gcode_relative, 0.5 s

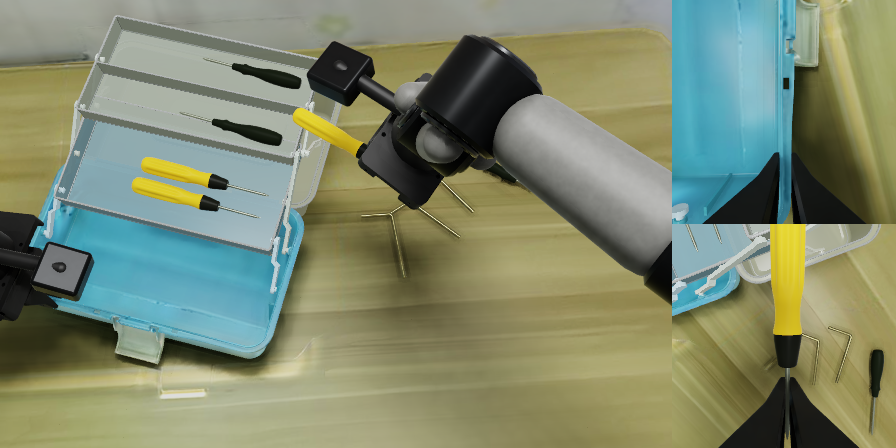R 532 -57 176, 19 22 -96, 80 -60 2, 2. L 451 291 71, -11 -32 -94, -96 29 1, 7. Camera 183 11 879, 38 -2 -92, -4 -100 0

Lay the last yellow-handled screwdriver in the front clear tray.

T1 G91 G1 X-4.7 Y58.0 Z5.0 A-0.1 B0.6 C5.7 S0.0
T2 G91 G1 X0.0 Y0.0 Z0.0 A0.0 B0.0 C0.0 S0.0
